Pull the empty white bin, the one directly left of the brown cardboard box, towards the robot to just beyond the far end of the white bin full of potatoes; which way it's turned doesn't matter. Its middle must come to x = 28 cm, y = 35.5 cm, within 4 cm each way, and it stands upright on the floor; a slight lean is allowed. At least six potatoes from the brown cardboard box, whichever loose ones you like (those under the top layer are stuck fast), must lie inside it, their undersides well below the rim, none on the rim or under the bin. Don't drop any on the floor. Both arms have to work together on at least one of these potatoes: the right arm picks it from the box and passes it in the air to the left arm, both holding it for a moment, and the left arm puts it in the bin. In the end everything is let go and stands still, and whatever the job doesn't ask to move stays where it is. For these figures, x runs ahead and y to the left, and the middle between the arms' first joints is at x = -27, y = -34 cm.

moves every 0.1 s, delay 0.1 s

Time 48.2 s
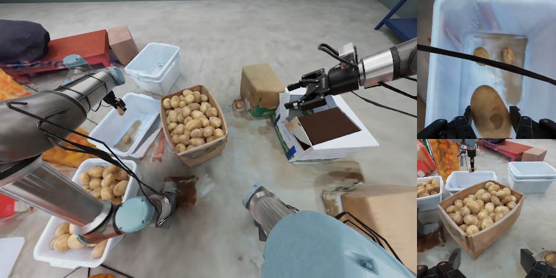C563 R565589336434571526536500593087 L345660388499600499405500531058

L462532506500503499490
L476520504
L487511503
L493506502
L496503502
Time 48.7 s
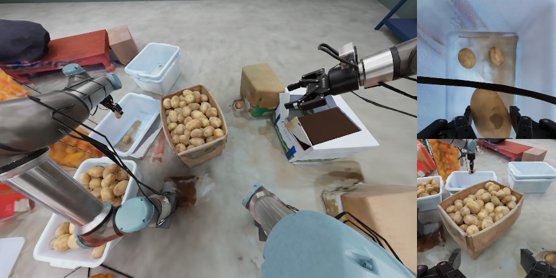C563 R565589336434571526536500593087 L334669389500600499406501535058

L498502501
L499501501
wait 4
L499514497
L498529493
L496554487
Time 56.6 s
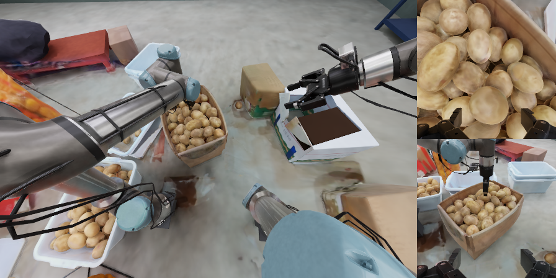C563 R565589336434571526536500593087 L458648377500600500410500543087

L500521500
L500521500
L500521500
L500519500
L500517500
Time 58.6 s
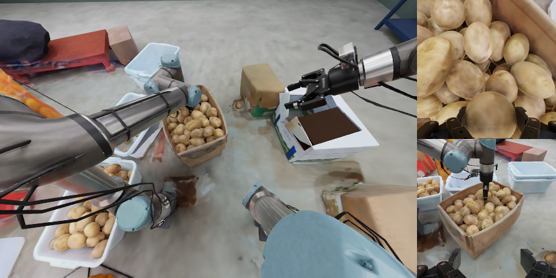C563 R565589336434571526536500593087 L458654377500600499410500543073

L456424510
L429444515500498498490
L410464519500497497490
L398481521500497497490
L391492522500497496490
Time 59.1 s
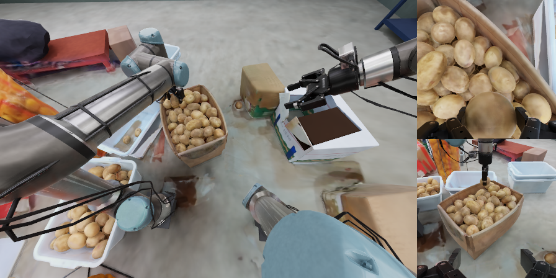C563 R565589336434571526536500593087 L444635381501600499409501542073

L387502523500497497490
L386508523500497497490
L387518523500498497490
L388525523500498497490
L391536523500498496490
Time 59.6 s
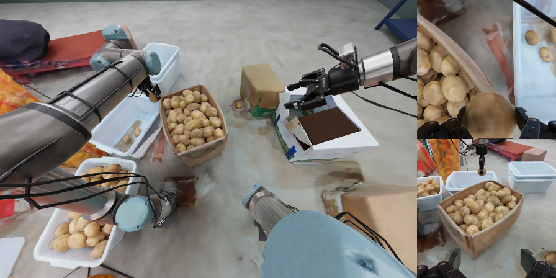C563 R565589336434571526536500593087 L411636388505600499408505539073

L394545522500497496490
L399556521500497496490
L404564520500497497490
L414568518500498497490
L423569516500498497490
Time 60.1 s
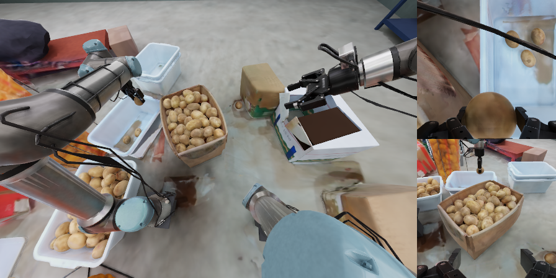C563 R565589336434571526536500593087 L380650395508600499407508536073

L437561513
L449553510
L465537507
L478523504
L487512502
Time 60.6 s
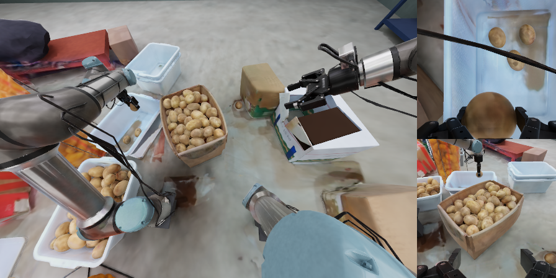C563 R565589336434571526536500593087 L362668398511599498407510535073

L493506501
L496502501
L498501501
hold
hold
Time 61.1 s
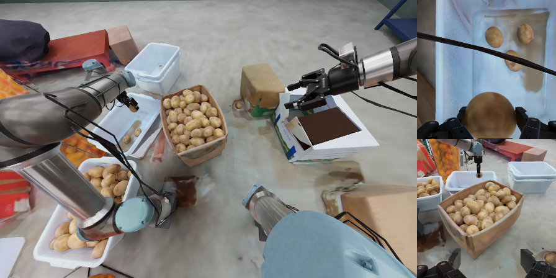C563 R565589336434571526536500593087 L360670399511599499407511535073

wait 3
L501514497
L502529495500500498490
L503554490499500496490
L504576486499500493490
L504592485499500492490
L504602484499500491490
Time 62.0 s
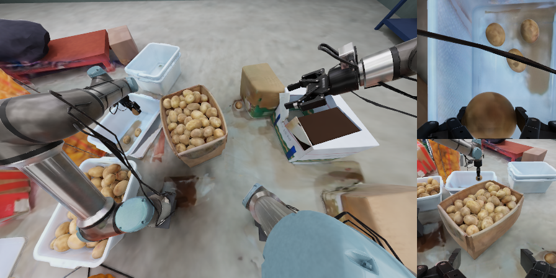C563 R565589336434571526536500593087 L360681397513599499407513535073

L504606486499500493490
L503607488499500495490
L502598491499500497490
L502589493
L501572495
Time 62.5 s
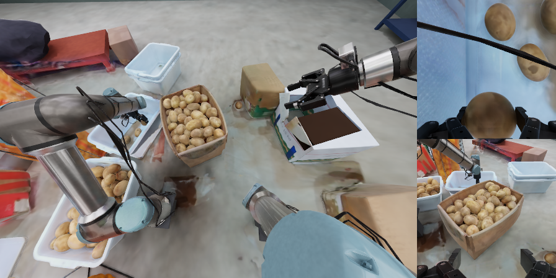C563 R565589336434571526536500593087 L361711394520598498408519535073

L501557496
L501538497
L500524498
L500513499
L500506499
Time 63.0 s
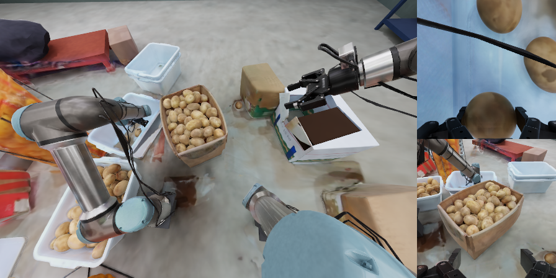C563 R565589336434571526536500593087 L361727393520598498408520535073

L500503500
hold
hold
hold
hold
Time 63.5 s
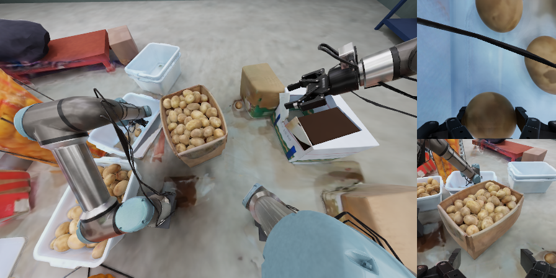C563 R565589336434571526536500593087 L361728393520598498408520535073

hold
L500499500500500500514
L500499500500500500513
L497486500500500500513
L495473500500500500513
L493447501500500500513
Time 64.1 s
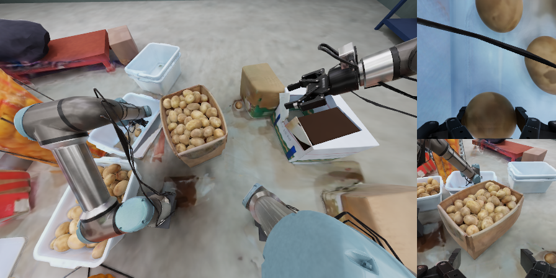C563 R565589336434571526536500593087 L361728393521598497408520535079

L492424503
L502408505
L512397507
L528395509500496501500
L542395511500493502500
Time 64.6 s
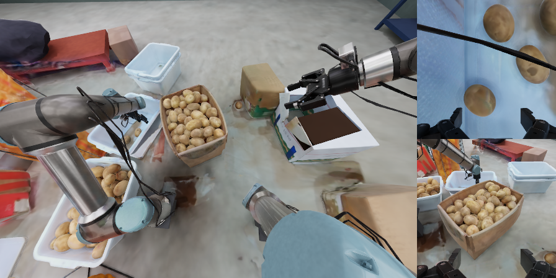C563 R565589336434571526536500593087 L360706394521598497408520535086

L551396511499488503490
L556398512499483504490
L559399512499480505490
L562400513498477506490
L566404514498476506495
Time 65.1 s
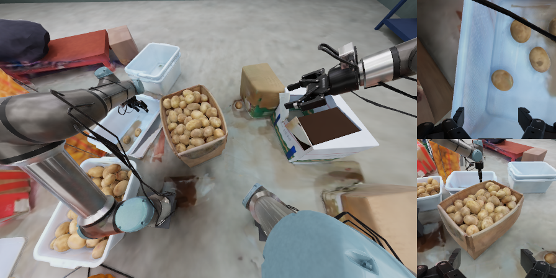C563 R565589336434571526536500593087 L375676398518598499404518522078

L570407515498476507500
L577414516498476507500
L583419518498476507500
L591431520499476507500
L597441521499475507500
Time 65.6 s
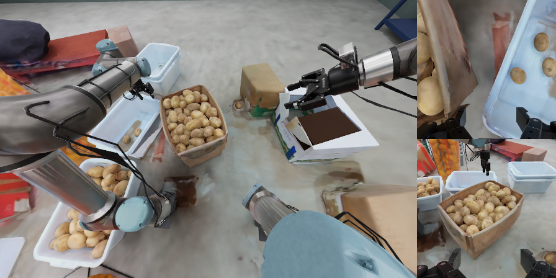C563 R565589336434571526536500593087 L396649403511599500401511497076

L603457523499475506500
L607470524499475506500
L609483525498475506500
L610494526498476506500
L603504524498481505500
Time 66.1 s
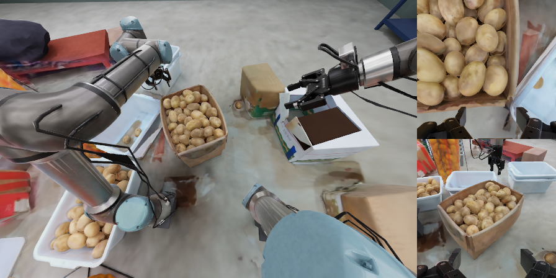C563 R565589336434571526536500593087 L427637410504600501404504471076

L595510522499486504500
L574517517499492503500
L556522513500496502500
L536518508
L521514505
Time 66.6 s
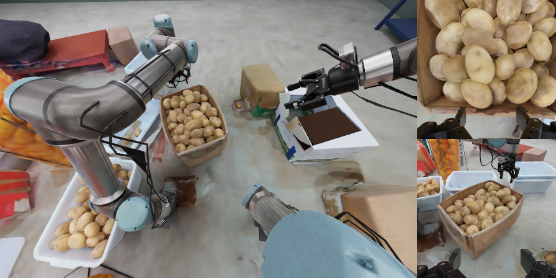C563 R565589336434571526536500593087 L452640416500600500409500458076

L512508503
L506504501
L503502500
L502501500
hold
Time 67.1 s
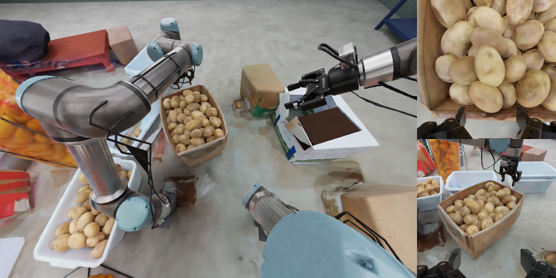C563 R565589336434571526536500593087 L456642417500600500409500458076

hold
hold
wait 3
L504504496499507500512
L509507493499514500512
L509513493500517500512
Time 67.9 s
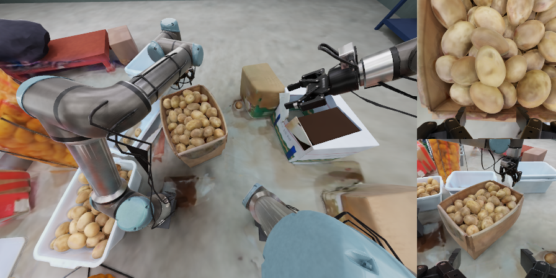C563 R565589336434571526536500593087 L457643417500600500409500459076

L508518495500517499512
L505519497500512499506
L503519499500508499500
L501519499500504500500
L501521500
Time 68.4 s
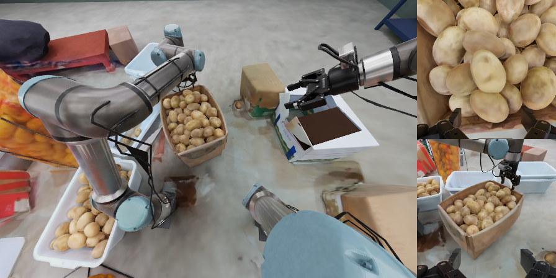C563 R565589336434571526536500593087 L458648415500600500404500473088

L501521500
L500521500
L500519500
L500517500
L500513500
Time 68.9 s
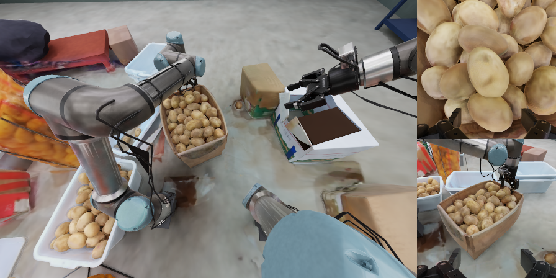C563 R565589336434571526536500593087 L459654415500600499403500474088

L500510500
L500507500500500500460
L500505500500500500460
L500502500500500500460
L501500500
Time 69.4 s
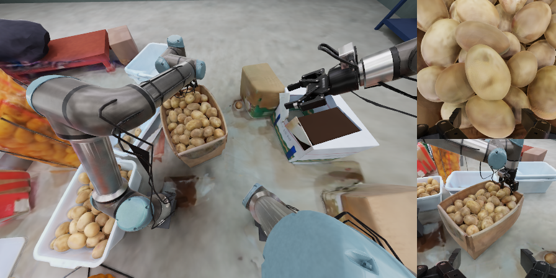C563 R565589336434571526536500593087 L458657415500600499403500474083

L501499500500500500460
L500499500500500500460
L500499500500500500460
L500499500500500500460
L500488500
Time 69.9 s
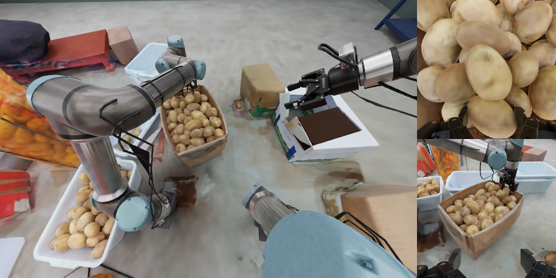C563 R565589336434571526536500593087 L459657415500600500403500474070

L500477500
L500453500
L500432501
L480426501501503499490
L460428501501505499490
L433446501501509499490
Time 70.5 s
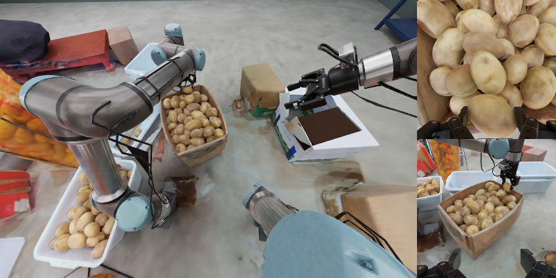C563 R565589336434571526536500593087 L458644415500600499403499475070

L414464501501511500490
L401479501501513500490
L394489501500515500490
L390495500500515500490
L388498499500516500490
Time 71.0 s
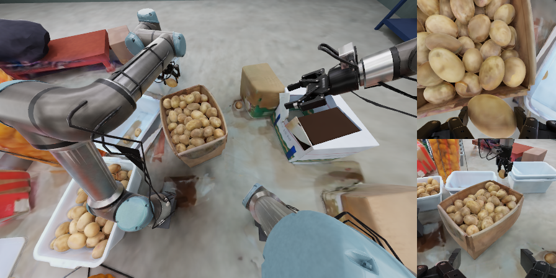C563 R565589336434571526536500593087 L433634416500600500401500486070

L388501500500516500490
L388504500500516500490
L388510501500516500490
L389516500500516500490
L391524500500516500490
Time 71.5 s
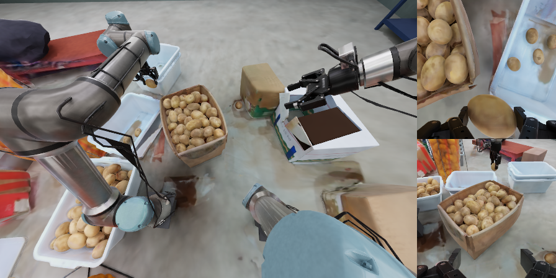C563 R565589336434571526536500593087 L400635416500600499400500503070

L393531501501516500490
L396540501501516500490
L399547501501516500490
L404554501501516500490
L407560500500516500490
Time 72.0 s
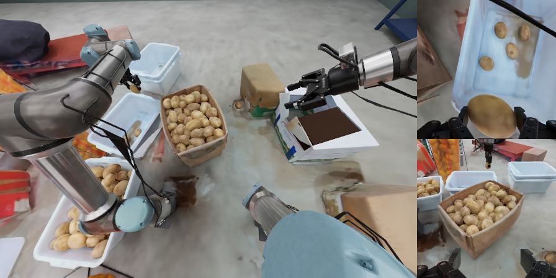C563 R565589336434571526536500593087 L369646416500600499402500520070

L416561500500514500490
L424561500500513500490
L437553500500509500490
L448545500501506500490
L464531500501503500490
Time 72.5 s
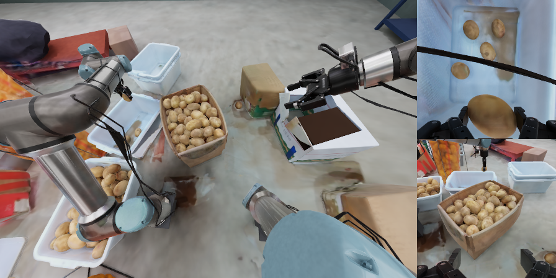C563 R565589336434571526536500593087 L345664417500600499406500533070

L477519501
L487510501
L493504501
L496501501
L497499501
